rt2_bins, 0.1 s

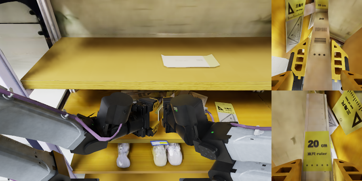R 244 -98 102, 90 21 -38, -39 1 -92, 34. L 197 -58 121, 58 -75 -31, 47 0 88, 55. Camera -155 6 526, 76 1 -65, 0 -100 -1

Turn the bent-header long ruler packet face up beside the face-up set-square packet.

0 130 133 135 115 122 132 198 130 137 126 139 119 127 105
